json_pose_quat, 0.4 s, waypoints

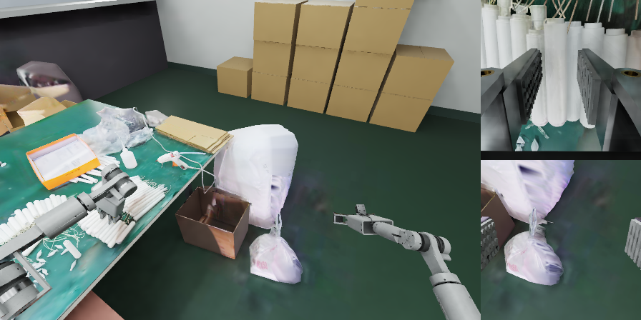R 610 -412 25, 74 4 -67, 3 -100 -2, 81. L 584 495 45, 18 43 -89, -33 -82 -46, 26. Base. Camera 57 1 755, 77 0 -63, 0 -100 0
{"right": {"position": [0.610, -0.412, 0.025], "rotation": [0.016, -0.913, -0.008, -0.408], "gripper": 0.081}, "left": {"position": [0.584, 0.495, 0.045], "rotation": [0.234, -0.953, 0.187, -0.048], "gripper": 0.026}, "base": [0.000, 0.000, 0.000]}

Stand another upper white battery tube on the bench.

{"left": {"position": [0.587, 0.497, 0.041], "rotation": [0.233, -0.953, 0.187, -0.049]}}
